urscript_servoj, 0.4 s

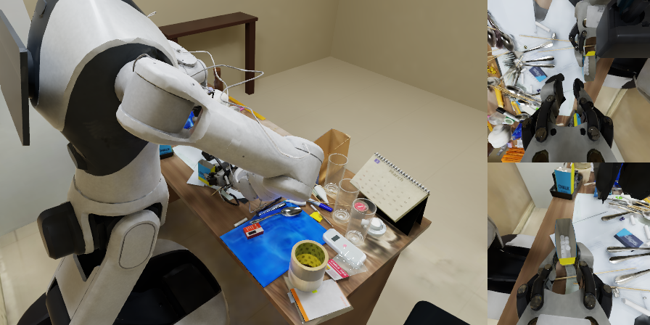R joints -25 -55 -27 -84 -54 -21 -23, 241 38 57, -16 91 -38, 99 17 0, 28. L joints 16 -44 7 -121 29 0 -58, 284 73 147, 8 -32 -94, -98 -20 -2, 16. Camera -190 -734 784, 48 63 -61, 80 -60 0
servoj([-0.4444, -0.9576, -0.4716, -1.4729, -0.9466, -0.3671, -0.4077]) # right
rq_move(196) # right
servoj([0.2721, -0.7618, 0.1245, -2.1200, 0.5025, -0.0051, -1.0053]) # left
rq_move(221) # left

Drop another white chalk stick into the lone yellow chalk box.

rq_move(204) # right
servoj([0.2317, -0.8478, 0.1295, -1.9060, 0.4921, -0.1883, -1.1079]) # left
rq_move(219) # left
